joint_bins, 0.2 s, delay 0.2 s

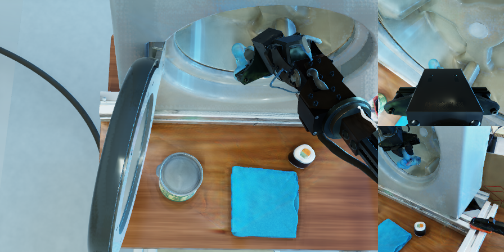R joints 20 -3 29 1 28 -20, 329 113 189, 56 19 -80, 57 -80 21, 14. Camera -3 251 829, 33 -7 -94, 2 -100 8

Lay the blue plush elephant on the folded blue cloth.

128 127 129 128 128 128 0
